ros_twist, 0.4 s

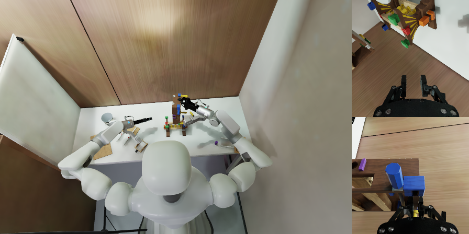R 553 -82 365, 62 79 -5, 12 -2 99, 8. L 549 138 176, 45 -76 -46, 29 61 -73, 25. Camera -136 -29 1298, 52 -2 -85, -7 -100 -3

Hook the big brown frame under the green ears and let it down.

right_twist: {linear: {x: 0.003, y: 0.080, z: -0.058}, angular: {x: 0.52, y: -0.01, z: -0.06}}
right_gripper: {position: 0.000}
left_twist: {linear: {x: -0.033, y: -0.062, z: 0.035}, angular: {x: -0.47, y: 0.51, z: 0.22}}
left_gripper: {position: 0.023}
